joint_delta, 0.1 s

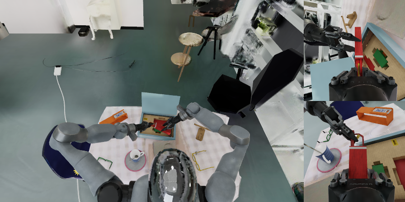R joints 16 55 -72 69 64 -25 -61, 513 -23 150, -17 72 -67, 93 -11 -36, 48. L joints 136 38 -63 -109 1 -1 -11, 526 58 181, 49 -72 -50, -28 41 -87, 14. Camera -114 61 1258, 63 0 -78, 2 -100 1

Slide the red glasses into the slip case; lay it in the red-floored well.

R500500500500500500500457 L506507497499497506498486
